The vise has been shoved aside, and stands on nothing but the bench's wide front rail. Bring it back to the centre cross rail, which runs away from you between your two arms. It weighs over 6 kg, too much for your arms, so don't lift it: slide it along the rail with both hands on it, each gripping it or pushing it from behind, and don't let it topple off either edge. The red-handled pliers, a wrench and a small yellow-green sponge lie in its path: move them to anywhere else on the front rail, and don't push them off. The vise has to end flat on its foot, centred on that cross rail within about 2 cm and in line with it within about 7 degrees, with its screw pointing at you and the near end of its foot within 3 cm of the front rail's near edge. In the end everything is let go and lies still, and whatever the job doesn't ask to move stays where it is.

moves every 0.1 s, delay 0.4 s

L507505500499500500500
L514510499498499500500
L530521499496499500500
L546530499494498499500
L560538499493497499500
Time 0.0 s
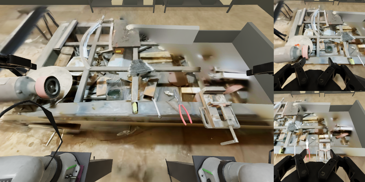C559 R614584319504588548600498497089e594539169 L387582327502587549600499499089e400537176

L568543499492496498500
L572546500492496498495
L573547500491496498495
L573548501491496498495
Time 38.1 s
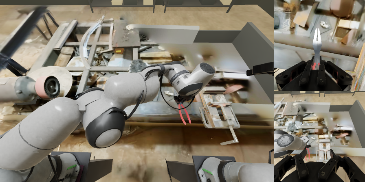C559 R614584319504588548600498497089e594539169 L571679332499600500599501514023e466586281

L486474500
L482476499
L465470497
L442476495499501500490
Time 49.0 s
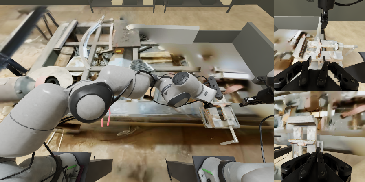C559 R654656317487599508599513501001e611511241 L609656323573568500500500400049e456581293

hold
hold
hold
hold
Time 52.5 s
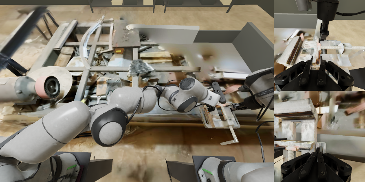C559 R651674316487599508599513502001e607517263 L620667322573569499499499400029e467602279

R479500504 L480501503
R473500505 L474502504
R467499505 L468502505500500504490
R463498505 L464503505500500505490
R459497505 L462503505500500505490
R457496504 L461503505500500505490
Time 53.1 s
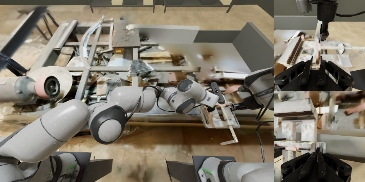C559 R650674316488599508599512503001e606517263 L620667322576565500500500400029e465600282

R456495503501501503499 L460503505500500505490
R456495503501501504499 L461502505500500505490
R455494502501500504499 L460502504500499505490
R455494502501500505499 L458503504500499505490e478459521
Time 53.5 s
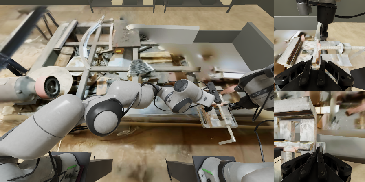C559 R646675317490599507599510502001e605517263 L615667323576565500500500400029e462595287

R454494501501500505499 L457504504501499505490
R453494500501500505499 L455505504501499505490
R453493500501501505499 L453506504500499506490
R453493500500501505499 L452507505500499506490
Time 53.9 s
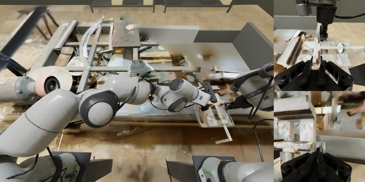C559 R641675318490599507600509502001e604516263 L610667324576565499500499400029e458590291

R454493499500501505499 L452508505500499506490
R456493498500500505499 L454508504500499505490
R459493497501500504499 L459507504500499505490
R462493496501500504499 L463506503500499505490
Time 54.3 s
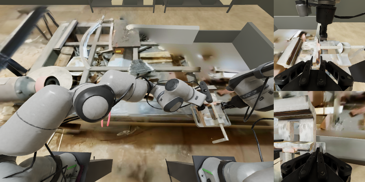C559 R636675319490599508600510503001e602516262 L605667324576565500500500400029e455585295

R464493495500501504499 L463507503500499505490
R464494495500501505499 L464507503500499505490
R466494495500500505499 L465508503500499505490
R467494495500500505499 L466508504500499505490
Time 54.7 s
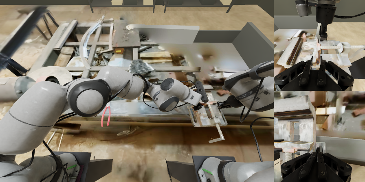C559 R631675320491599508600509503001e601516261 L600667325576565500500500400029e452582297

R469494494500500505499 L468508503500499505490
R471494492500501505499 L469508503500499505490
R472494491500501505499 L471508503500499506490
R473495489500500505499 L472508503500499506490
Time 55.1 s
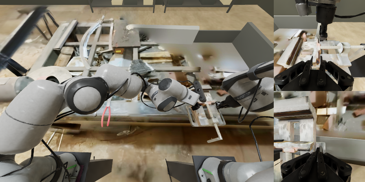C559 R629675320490599508600509503001e601515260 L598667325576565500500500400029e451581298

R500500500500500500499 L500500500500500500490
hold
L499500500
L498499500
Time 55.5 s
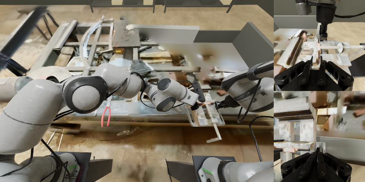C559 R628675320490599509600510503001e601515260 L597667325576565500500500400029e450580298

L497499500
L496498500
L496498500
L496498500
L496498500
L496499500
L496498500
L496499500
L496499500
L496499500
L496499500
R502498498499500500499 L496498500500500500531
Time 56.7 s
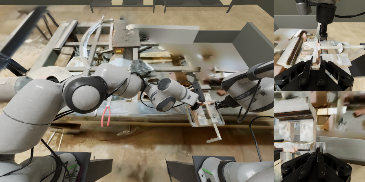C559 R628675320490599509600509503001e601515260 L597667325576565500500500400029e450580298

R503497496497500501499 L496498500500500500532
R504496493495500501499 L496498500500500500531
R506495491494501501499 L496499501499499500523
R506495487493502501499 L489494502499499500514
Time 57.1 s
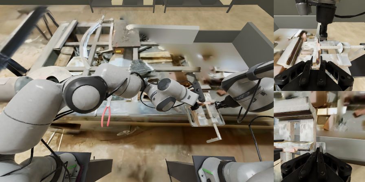C559 R628675320490599509600509503001e601515260 L597667325576565500500500400029e450580299

R504495484493502501499 L483489502500499500506
R502496481493502502499 L472478502
R500496481493502502499 L463469502
R499495480493502502499 L466469517500499505500
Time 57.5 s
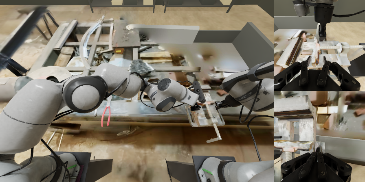C559 R629674319490599504599509504001e601515260 L597667325576565499499500400060e449579299

R499495481493501502499 L471472533500499508500
R499495481493501502499 L481480548500498511500
R499495481493502502499 L491486557500498513500
R500495481493502502499 L501491559501498512506
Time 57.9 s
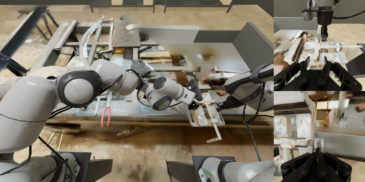C559 R630675315490599497599510504001e602515259 L591661326578563500500500400060e444575302

R500495480493502502499 L509493557501498511506
R500495481493502501499 L519503541500499507500
R499495481493502501499 L528514526500500503500
R498495484495502501499 L534526512
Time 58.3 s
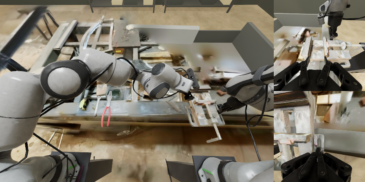C559 R630675311489599490599512504001e603515259 L585656342570572502503499400062e440571304

R497495486496502501499 L536533505
R496495489497502501499 L533533504
R494494490 L529528506
R495494491 L521517508
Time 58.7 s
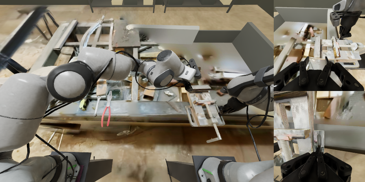C559 R630675307488598484599513503001e603515258 L587656352565576503505499400066e444576302

R497494492 L514508508
R498495491 L509502507
R498495491 L506500506
R498495491 L505499504
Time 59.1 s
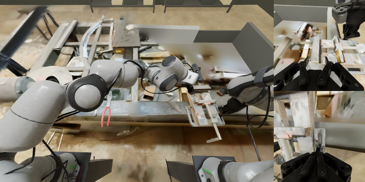C559 R629675306487598482599513503001e603515258 L595665351565576502505498400066e450586299

R498495491 L505500502
R498496492 L505501501501502500460
R499497494 L504501501501501500460
R499498496 L502501501501501500460
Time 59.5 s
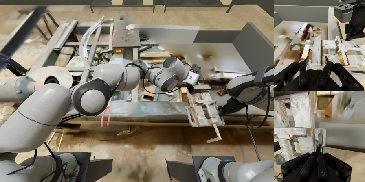C559 R629675306487598482599513502001e603514258 L596665353565576502505499400066e453589297

R500499497 L500501502500500500460
L499500501500500500460
L499501497499500500463
L499501497499500500463
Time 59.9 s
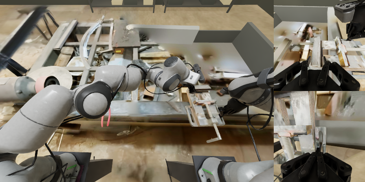C559 R628674305487597482599514501001e604514256 L597665353565576502504500400045e454590296

L499501497499500500463
L499501497
L499501497
L499501497
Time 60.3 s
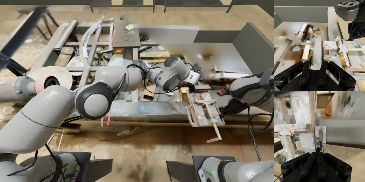C559 R628673304486597482599514500001e605513254 L597665354565576503504500400038e454591296

L499501497
R497501502 L498501497
R495501502 L496502497
R489501502 L491502498
R483501502 L486503498
R476501502 L480503498
R469501502 L474504498
R462501502 L469504498
R457501501 L466503499499501503490
R454500501 L463504498499502503490
R452499500 L463504498499502503490
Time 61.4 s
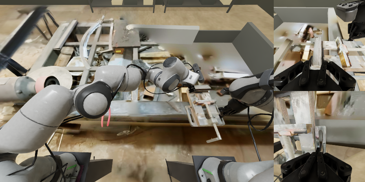C559 R628673304487597481599513500001e604513255 L596665354567574503504500400038e453589297

R453498500 L463502498500501503490
R454498499 L464501498
R455498499502501502500 L464502497
R455498499502501502500 L464501497
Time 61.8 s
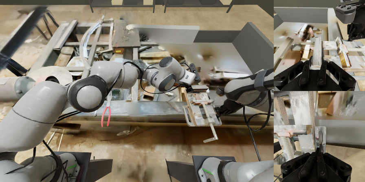C559 R622674305489597481599512500001e603513254 L591665354567574502504500400038e448586301

R455497499502501502499 L463503497
R455497499502501503500 L463502497
R455497500502501503500 L464501497501501502490
R455497500502501503500 L463501497
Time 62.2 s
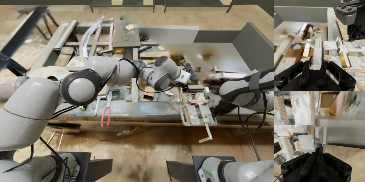C559 R615674305489597481599511500001e602513253 L585665354567574502503499400038e443581304

R455497500502501503500 L464500497
R455497500502501503499 L462501497501502503490
R455497500502502503500 L463499497501502502490
R456497500502502503500 L464499497
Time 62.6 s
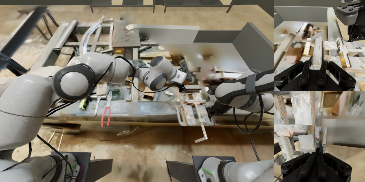C559 R609674304489598481599511500001e601513252 L580665355567574501503499400038e439578306

R456497500502502503500 L463500497
R457497500502501503500 L463500497
R457496500502501503500 L462501497
R457496500501501502500 L461502497
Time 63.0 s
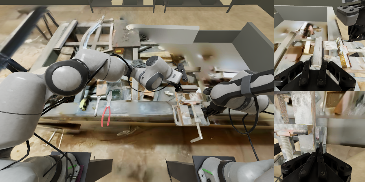C559 R603674304489598481599511500001e600512252 L574665355567574501502499400038e434575308

R457496500501502502499 L461502497501501503490
R457496500501502502500 L460503497501501503490
R456496500502501503499 L460503497502501503490
R457496500502501503500 L460503497502501503490
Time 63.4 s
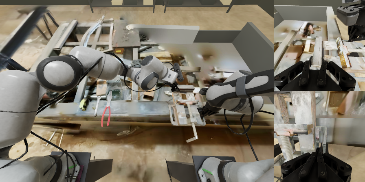C559 R597674304489598481599511500001e598512252 L568666355567574500502498400038e429573310

R457496500502501503500 L460504497502501502490
R457496500502501503500 L459505497502501502490
R457496500502501502500 L460504497502501502490
R458496501502502502500 L461502497502501503490
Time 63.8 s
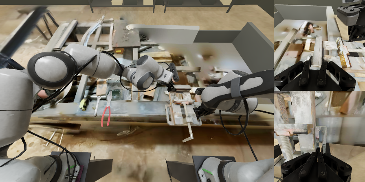C559 R591674304489598481599511499001e597512251 L562666355567574500502498400038e424571311

R458496501502502502500 L462502497501501503490
R458497501501501502500 L462502497502501503490
R458497501 L461502497502501503490
R457497502 L462501497502501503490
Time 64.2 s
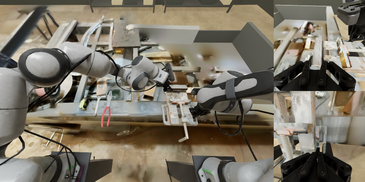C559 R585674304489598481599511499001e595512251 L556666356567574500501498400038e419569312

R457497502501501502500 L461502497502501503490
R457497503501501502499 L461501497502501503490
R457497505501502502500 L460502497502501503490
R457497505501502502499 L460502497502501503490
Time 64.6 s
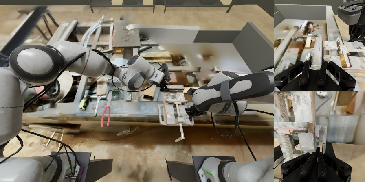C559 R579674303489598481599511499001e594512251 L550666356567574499501498400038e414567313

R459498506 L461501498502501503490e475483497
R459498506 L460502497
R461498505 L464500498501501503490
R464499505 L469498498501501503490
